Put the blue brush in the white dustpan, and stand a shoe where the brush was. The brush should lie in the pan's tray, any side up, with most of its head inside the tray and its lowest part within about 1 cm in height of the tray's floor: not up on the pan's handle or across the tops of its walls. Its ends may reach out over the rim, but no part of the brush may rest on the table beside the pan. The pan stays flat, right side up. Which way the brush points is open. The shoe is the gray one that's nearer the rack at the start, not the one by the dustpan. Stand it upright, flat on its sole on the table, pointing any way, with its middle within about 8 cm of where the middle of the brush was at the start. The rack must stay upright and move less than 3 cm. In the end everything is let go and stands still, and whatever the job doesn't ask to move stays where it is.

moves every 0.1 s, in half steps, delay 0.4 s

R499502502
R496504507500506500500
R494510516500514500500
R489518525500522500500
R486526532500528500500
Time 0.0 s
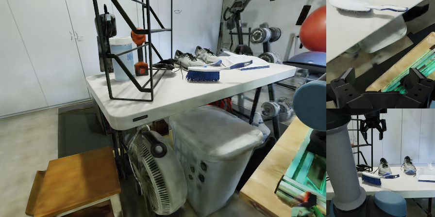C526 R580484411500600502600500499085

R483532538499534502500
R481540544497540500500
R480544549497544500500
R478552552497548500500
R478556554499552502500
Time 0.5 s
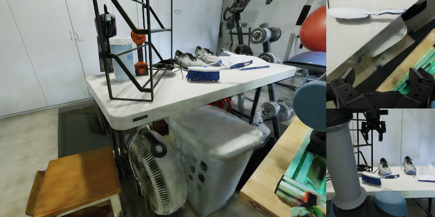C526 R578487416500600503599500484085

R475560555499556502500
R473564553497558500500
R472568552497558500500
R472572552497560500500
R473572551497560500500
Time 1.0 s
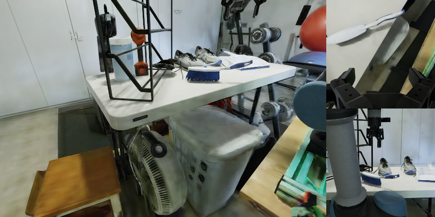C526 R573496428500600502586501450085

R474574546497560500500
R475576542497558500500
R475576539498556499500
R478572536497554500500
R479570532497552500500
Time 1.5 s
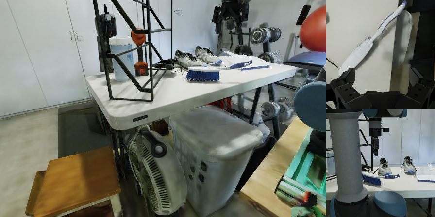C526 R567511440500600501554501416085

R481566526499548502500
R484562523498544499500
R486556517498538499500
R488550514498534499500
R492540509497526500500
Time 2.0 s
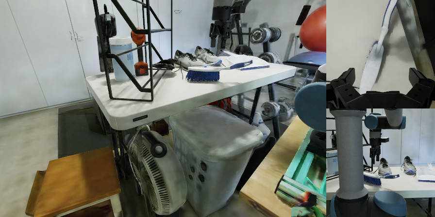C526 R562526450500600501514501401085

R495530506497520500500
R496522502497512500500
R497512500
R500508497
R501506496
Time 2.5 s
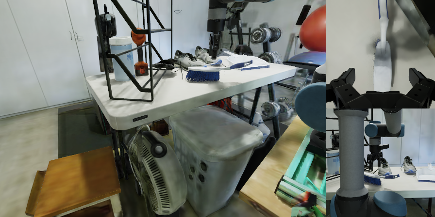C526 R559536454500600500487500401085

R501506496
R501506496
R501506496
R500504497
hold
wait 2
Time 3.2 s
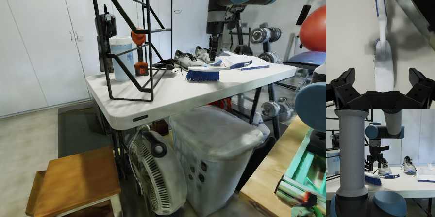C526 R559537454500600500483500402085

hold
R500512497500500500490
R500524497500500500490
R500534494500500500492
R500528497
R500526497500500500491
R500528500500500500490
R498532499500500500491
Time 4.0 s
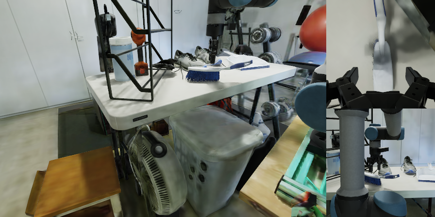C526 R559540454500600500483500402075

R500530500
R500528500
R500528500
R500524500
R500518500
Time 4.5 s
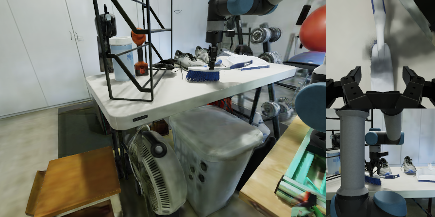C526 R559547453500600500483500402066

R500510500
R500508500
R500504500500500500460
R500502500500500500460
R499500502500500500460
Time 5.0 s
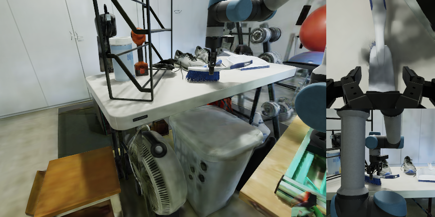C526 R559552453500600500483500402066

R499500502500500500460
R500500500500500500463
R500500500500500500463
R500500500500500500463
hold
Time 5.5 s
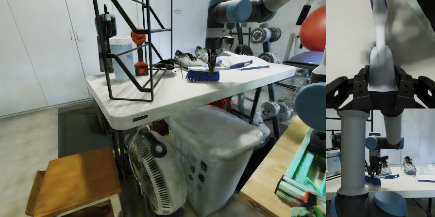C526 R559553453500600500483500402038

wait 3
R500488500
R500478500
R502472501
R502472501
R506470500
R510466498
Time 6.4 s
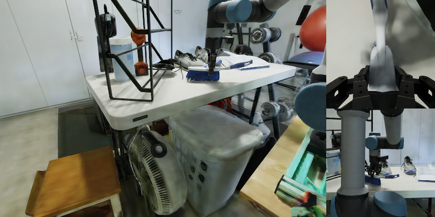C526 R559552453500600499483499402037

R515466497
R519468495
R522468495
R521470494
R513480497
